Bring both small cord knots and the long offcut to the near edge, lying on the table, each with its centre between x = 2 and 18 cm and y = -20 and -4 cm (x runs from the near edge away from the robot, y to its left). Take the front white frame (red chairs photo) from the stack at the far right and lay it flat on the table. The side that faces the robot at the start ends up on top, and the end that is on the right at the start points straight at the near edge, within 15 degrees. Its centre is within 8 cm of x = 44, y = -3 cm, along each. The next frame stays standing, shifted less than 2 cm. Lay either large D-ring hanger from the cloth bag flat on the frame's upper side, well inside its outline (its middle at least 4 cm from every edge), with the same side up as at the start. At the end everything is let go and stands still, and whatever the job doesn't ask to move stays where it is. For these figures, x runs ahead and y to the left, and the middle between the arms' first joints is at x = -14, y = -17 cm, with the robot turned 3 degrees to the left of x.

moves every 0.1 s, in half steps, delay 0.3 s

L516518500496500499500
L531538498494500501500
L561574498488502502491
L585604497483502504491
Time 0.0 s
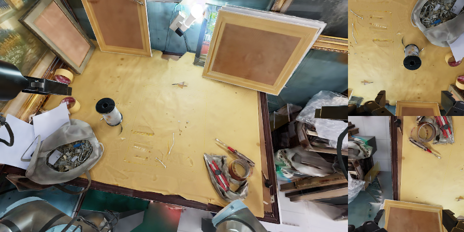C562 R601591296505588548401499512088 L424591314507588548401502511088

L607630496477504505484
L622646496475504505484
L630654495473504505486
L632660493473504505487
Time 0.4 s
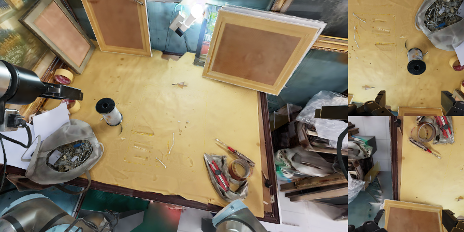C562 R601591296505588548401499512088 L433602313506591542401501511079

L634662491473504505486
L636662492473504505487
L636664492473504505486
L636664492473504507487
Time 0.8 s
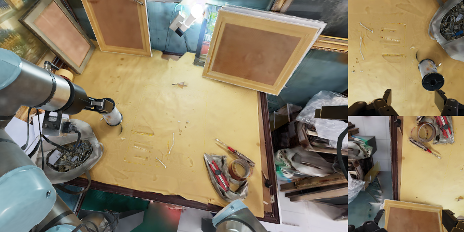C562 R601591296505588548401499512088 L448621313505595531401501513066

L636664492473504507487
L636664492471504506487
L634664491471504504486
L634664491471504504487
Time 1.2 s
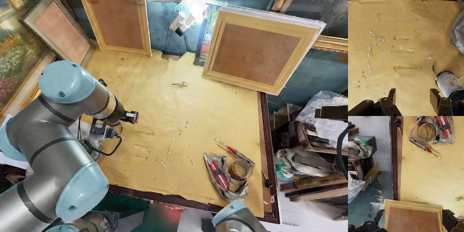C562 R601591296505588548401499512088 L465641312503598520401500515052

L634666491473504505487
L632666491475504505488
L626666492479504503492
L620668493484502502493
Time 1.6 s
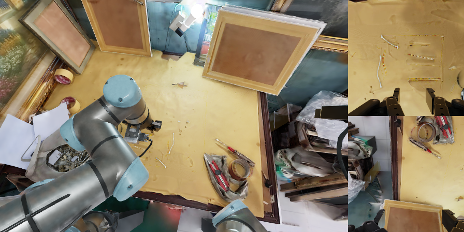C562 R601591296505588548401499512088 L479658311501600509401500516039

L600650495490502501500
L581630496494502501500
L555592497
L534558498
